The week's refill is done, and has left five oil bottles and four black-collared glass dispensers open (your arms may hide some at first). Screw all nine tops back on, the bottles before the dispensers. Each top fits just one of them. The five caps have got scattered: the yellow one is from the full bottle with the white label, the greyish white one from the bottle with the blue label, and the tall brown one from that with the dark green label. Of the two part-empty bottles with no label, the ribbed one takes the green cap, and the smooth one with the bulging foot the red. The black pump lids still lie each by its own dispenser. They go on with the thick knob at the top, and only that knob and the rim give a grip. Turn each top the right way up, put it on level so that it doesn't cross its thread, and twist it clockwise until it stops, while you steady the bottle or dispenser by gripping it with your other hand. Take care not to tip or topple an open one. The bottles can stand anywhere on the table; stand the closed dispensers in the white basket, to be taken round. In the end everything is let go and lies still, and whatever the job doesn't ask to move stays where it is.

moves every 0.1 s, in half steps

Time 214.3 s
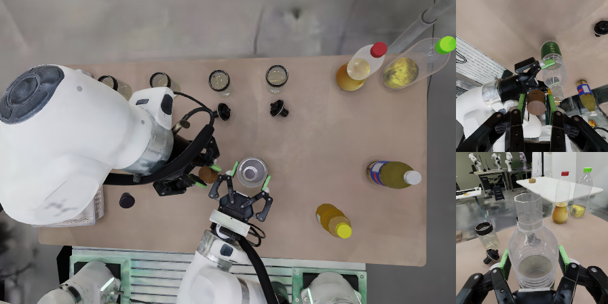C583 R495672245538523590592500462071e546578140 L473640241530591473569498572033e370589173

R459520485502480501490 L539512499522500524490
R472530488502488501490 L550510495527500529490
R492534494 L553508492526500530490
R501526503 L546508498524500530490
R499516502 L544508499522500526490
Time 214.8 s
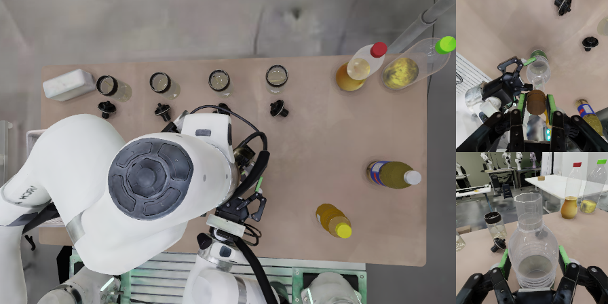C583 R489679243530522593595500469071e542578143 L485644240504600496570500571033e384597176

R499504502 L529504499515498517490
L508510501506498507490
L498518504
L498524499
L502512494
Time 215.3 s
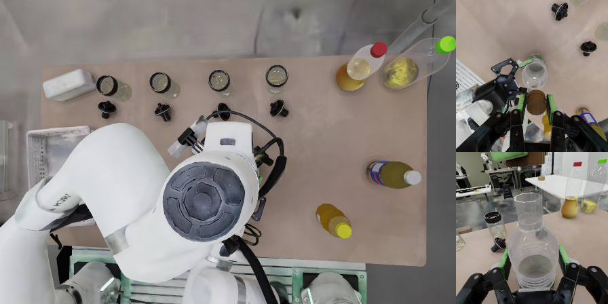C583 R489680243530522593595500469071e542579143 L488648240499600500569501572033e389601177

L500506496
L499508497
L501516498
L502516496
L499512497
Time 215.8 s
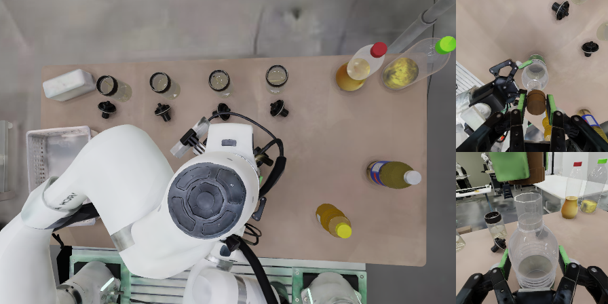C583 R489680243530522593595500469071e542579143 L488651240499600500570501572033e389600177

L499506497
hold
L502498496
L502498496
L502498496
hold
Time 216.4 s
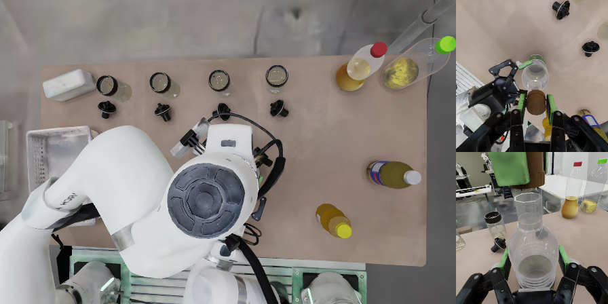C583 R489680243530522593595500470071e542579143 L487652240499600500569500572033e388599176

hold
hold
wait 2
L499506497
L498512495
L498512495
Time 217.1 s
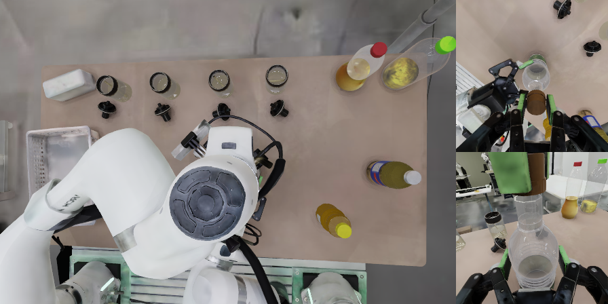C583 R489680243530522593595500470071e542579143 L487653239499600500569500572033e388599176

L499510497
L500510500
L500512500
L500512500
L500512500
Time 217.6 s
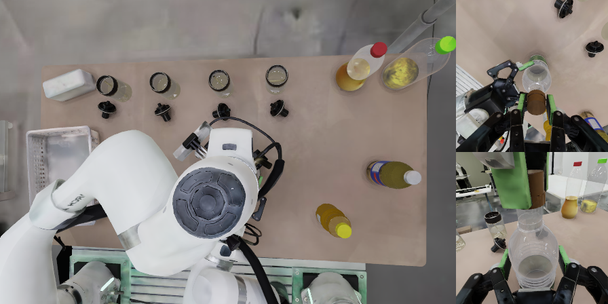C583 R489680243530522593595500470071e542579143 L487656239499600500569500572033e387598176

L500510500
L500512500
L500512500
L500510500
L500510500
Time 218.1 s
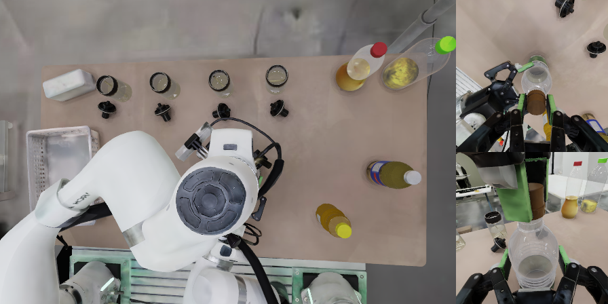C583 R489680243530522593595500470071e542579143 L487659239499600500569500572033e386598175

L500514500
L500516500
L500500500
hold
hold
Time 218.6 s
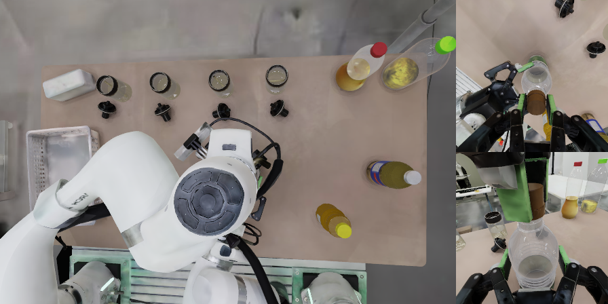C583 R489680243530522593595500470071e542579143 L487658239500600501569500572033e386597175

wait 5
L500506500
L500506500
L500504500
L500504500
L500504500
L500504500
L500504500
L500504500
L500526500501520498490
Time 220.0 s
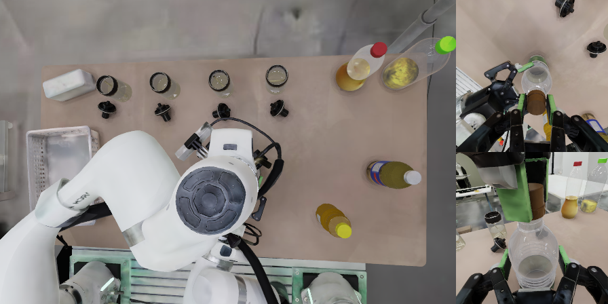C583 R490680243530522593595500469071e542579143 L487659239500600500571500570033e386598176

L500530500501540498490
L498528499500556500490
L498522499499566502490
L500516500499576502490
L500510500499584502490
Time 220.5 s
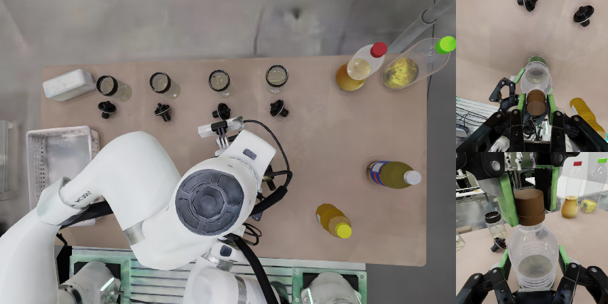C583 R489680243530522593595500469071e542579143 L487660239501600501599499517033e385597176

L500508500499588502490
L500510500499588502490
L500514500497588501490
L498516499498588499490
L498518499498588499490
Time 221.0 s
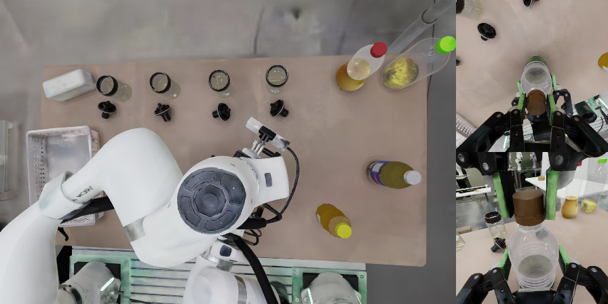C583 R489680243530522593595500470071e542579143 L488660239501600500579499439033e384598179

L498518499499588502490
L498514499499588502490
L498510499499588502490
L500500500500500500490
L500500500500500500490
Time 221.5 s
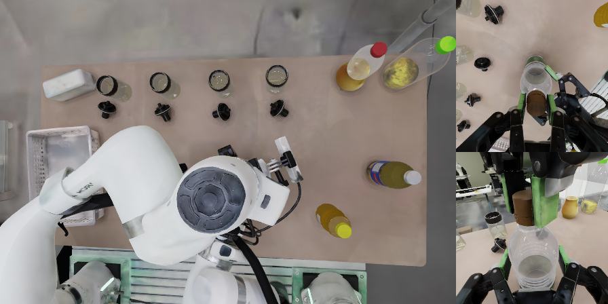C583 R489679243530522593595500470071e542579143 L488660239501600500539500408033e383599180

L501500498500516500490
R501506498 L501504498498512499490
R501506498
R503504499
R501504498
hold
L500504500
L500504500
hold
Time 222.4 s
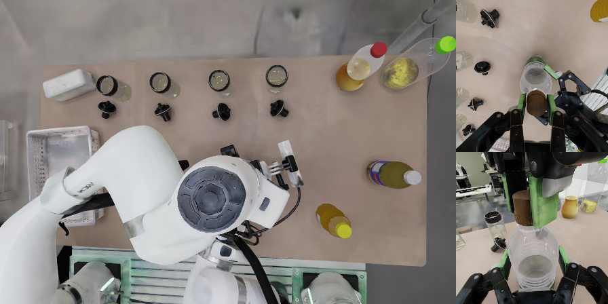C583 R489680243530522593595500470071e542579143 L488661239501600499533499406033e383599180

hold
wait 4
L498526499
L500528500
L498526499501512503490
L498520499501524503490
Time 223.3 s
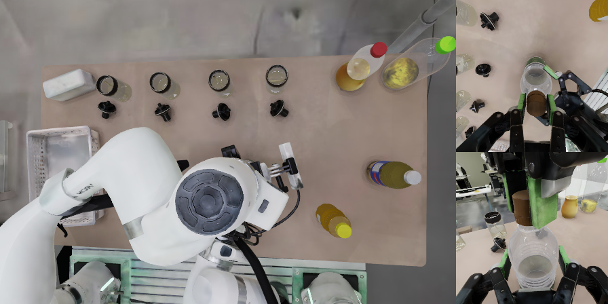C583 R490680243530522593595501469071e542579143 L489661239502600500531499405033e383598180

L497516501499530502490
L500500500500500500490
L500500500500500500490
L500498500502506501490
hold
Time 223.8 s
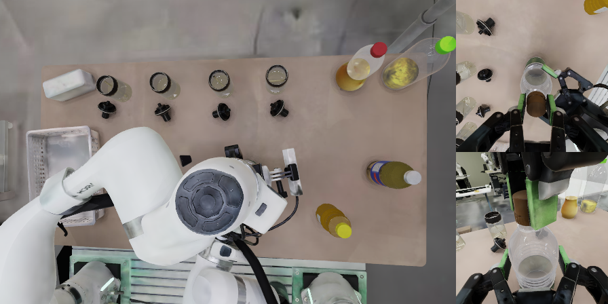C583 R489680243530522593595500469071e542579143 L489661239502600500521500402033e383599180

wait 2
L500496500
L500492500
L500492500
L500494500
R502504501 L500496500
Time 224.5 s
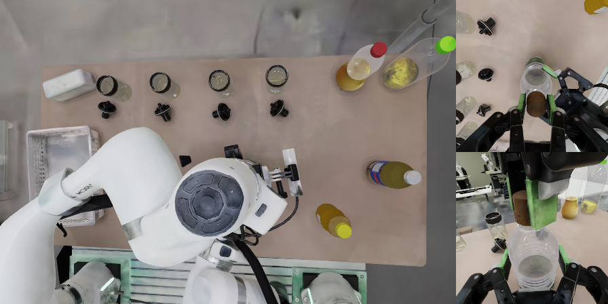C583 R489679243530522593595500470071e542579143 L489660239502600500521500402033e383599180

R502504501 L500496500
R502504501 L500496500
L500496500
L500496500
L500496500
L500496500
L501496498
L501496498
L501496498500500500517
L501496498498500499517
R501504498 L501496498498500499517
L497502501499500502511
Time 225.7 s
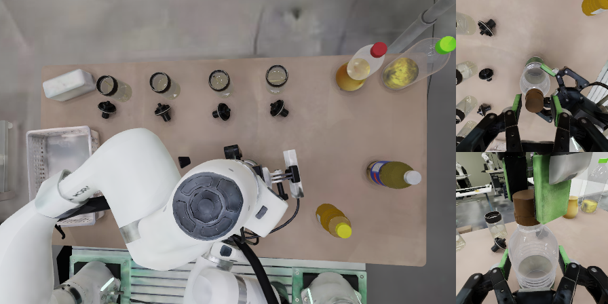C583 R489680243529522593595500470071e542579143 L489659239502600500520500402048e383598180

L497510503
L499508502
L502502501
L500500500
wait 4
L500470500
L500440500
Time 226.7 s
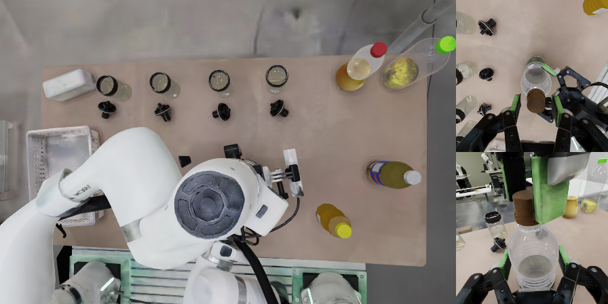C583 R490680243530522593595500470071e542579143 L489657239502600501521500402050e383599180

L498418499
L500452500
L480470507
L459470511
L447452508
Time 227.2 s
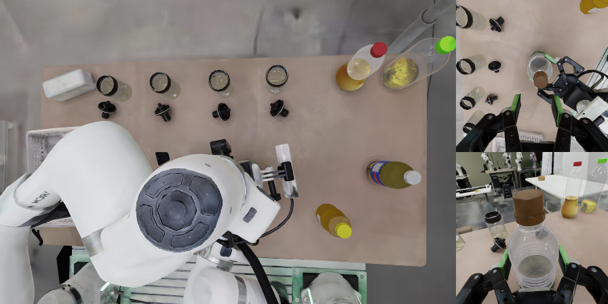C583 R490680243530522593595500470071e542578143 L483643241502600501521501402050e382597178

R511490505500502500490 L440462503
R520482508500506500490 L439484505
R528474510498508499490 L428488511
R517484507 L455486505
R532494511497510501490 L459486500
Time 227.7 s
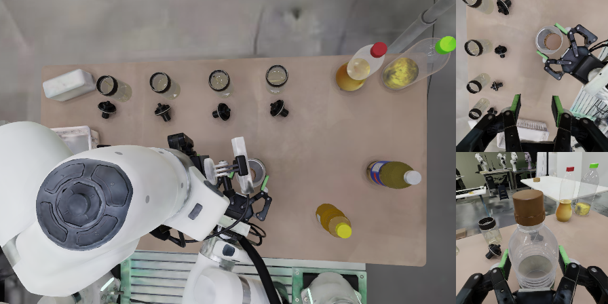C583 R494676244534523591594500465071e545578141 L469637242501600501521501402050e372589172

R553502518499516502490 L453488504
R567498526500520500490 L427482513
R537498515500510500490 L452484506
R541498515500514500490 L488498497
R555498519500518500490 L508506497
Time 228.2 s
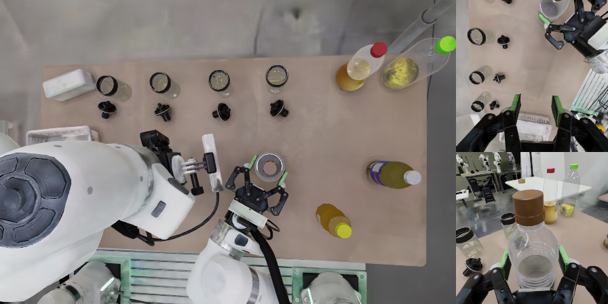C583 R508676248547522585587501451071e545578142 L459634244502600501521500402050e368585167

R567498526500520500490 L504504502
R560500527498518499490
R563498526500520500490
R561500525500520500490
R559500525500520500490
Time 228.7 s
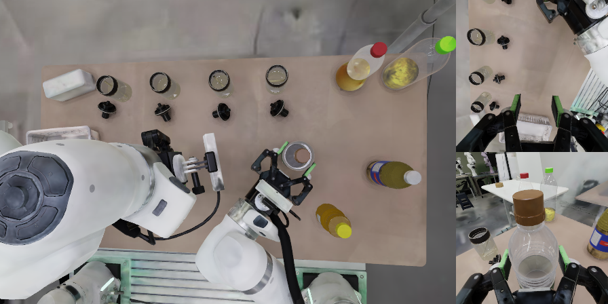C583 R524676254562522575577501436071e545578146 L459635244502600501521500402050e368585167

R564500522500522500490
R564498524498520499490
R561500525498518499490
R564498524500520500490
R561500525500520500490
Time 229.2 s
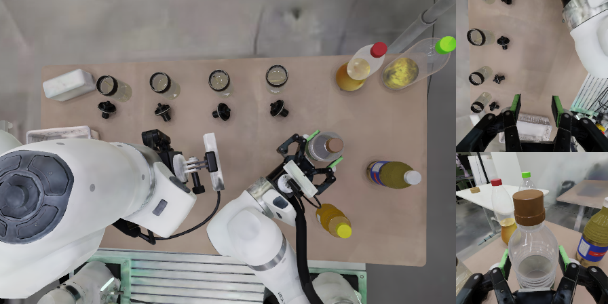C583 R541676260575522562564500423071e545579151 L459635244502600500520500402050e368585167

R561500525500520500490
R564500524500522500490
R564498524500520500490
R560500527497520501490
R564498524498520499490
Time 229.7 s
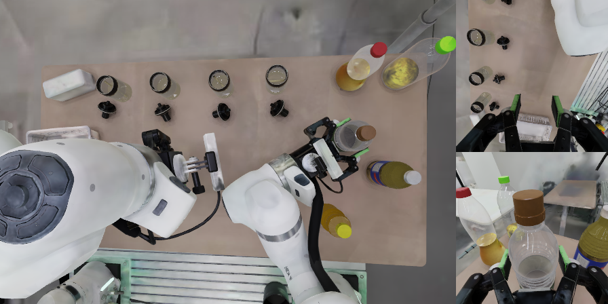C583 R558676265585523547548500412071e544580158 L459635244502600500520500402050e368586167

R561498525500520500490
R561500525500520500490
R564500524500520500490
R564498524500520500490
R561500525499518502490
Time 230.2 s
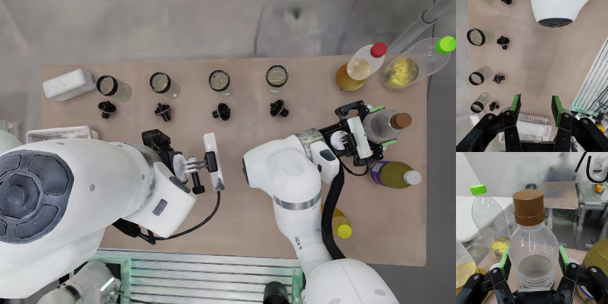C583 R573676270592522532533501406071e543583165 L459635244502600500520500402050e368586167

R554500522497516501490
R548500520498514499490
R539502516500512500490
R520500510500506500490
R517502507
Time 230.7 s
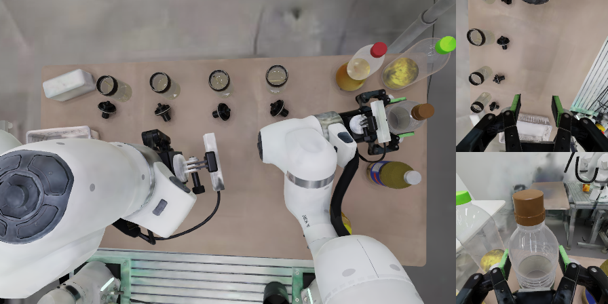C583 R583676274595523521522500402071e543585171 L459635244502600500520500402050e368586167

R517508505
R523510507
R520508508
R515506506
R511504505
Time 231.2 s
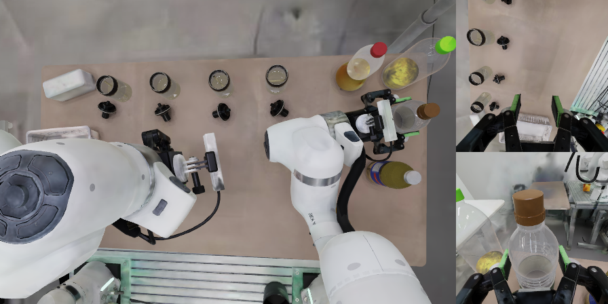C583 R587678274595523521522500402071e543585173 L459635244502600500520500402050e368586167

R507508505
R505512504
R503512503
R505504504
R503502503
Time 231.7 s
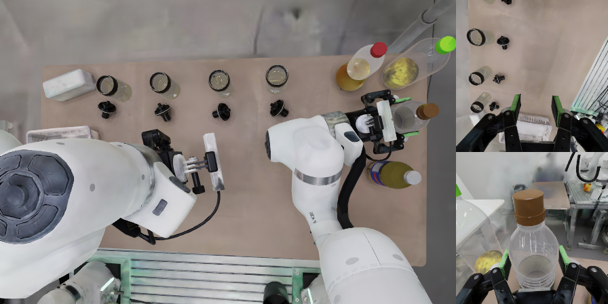C583 R587680275595522521522500402071e543586174 L459635244502600500520500402050e368586167

R503502503
R503502503
R503502503
R503502503
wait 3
R500502500500502500514
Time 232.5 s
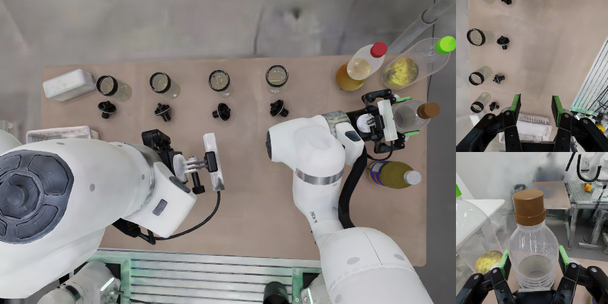C583 R588680275595522522522500402071e543586174 L459635244502600500520500402050e368586167

R500502500500502500511
R500502500500502500511
R498498499500500500506
R498494499
R499496497
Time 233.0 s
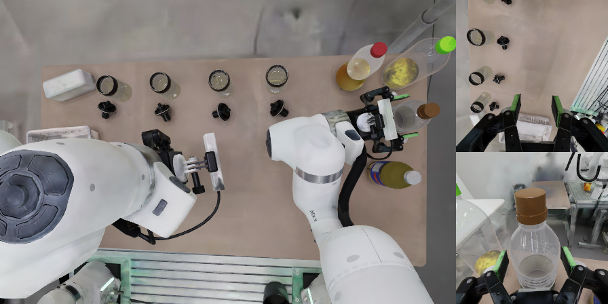C583 R588680275595523521522500402082e543586174 L459635244502600500520500402050e368586167

hold
hold
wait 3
R473494493
R444486488
R441484486
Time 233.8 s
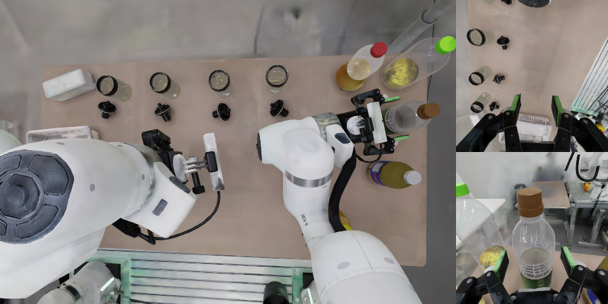C583 R580679273595523522522500402082e542586173 L459635244502600500520500402050e368586167

R446486488
R447488491
R447488491
R442492489501502509463
R444498494503506519464
